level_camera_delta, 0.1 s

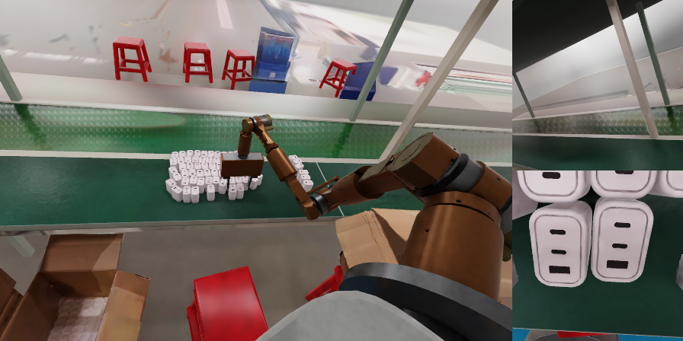R 35 713 696, 0 100 0, 98 1 21, 75. L -722 280 117, -60 -24 76, 68 34 65, 84. Base. Head -40 45. Camera 787, 10 66 74, 99 -15 0

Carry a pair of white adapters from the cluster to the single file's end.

R498503499500499500499 L500500500500500500500
